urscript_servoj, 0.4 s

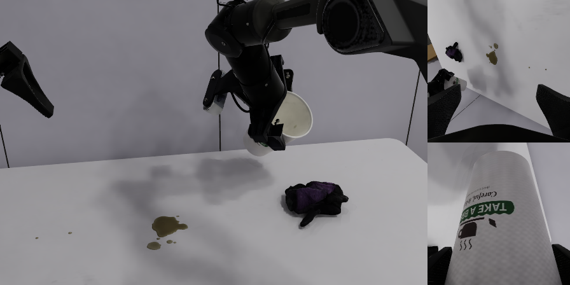R joints 20 133 -113 -38 68 -24, 513 -245 104, 31 -48 -82, 75 -41 52, 82. L joints -3 99 -72 -44 63 24, 360 156 196, 12 -61 -78, 14 79 -60, 100. Camera -265 51 457, 88 -20 -43, -22 -97 0
servoj([0.3529, 2.3216, -1.9756, -0.6680, 1.1845, -0.4235]) # right
rq_move(45) # right
servoj([-0.0538, 1.7287, -1.2512, -0.7672, 1.0916, 0.4215]) # left
rq_move(0) # left

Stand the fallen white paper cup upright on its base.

servoj([0.2636, 2.3504, -2.0204, -0.7290, 1.2214, -0.8297]) # right
rq_move(50) # right
